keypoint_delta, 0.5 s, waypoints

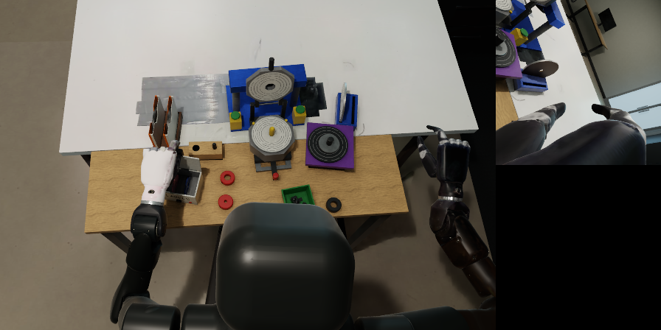R 448 923 486, -41 26 87, 33 -85 41, 29, tips -19 83 182, -20 130 191, -27 87 128, -44 92 126, -64 97 121. L -172 1007 474, 28 65 71, 2 -74 67, 29, tips -2 102 164, -4 155 169, 13 111 115, 30 104 112, 46 110 111. Camera 1180, 1 92 40, 100 -1 0

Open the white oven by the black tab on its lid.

R500501500498503498502494502t500501500i500499500 L502495515498504500499509490t500501500i500499500
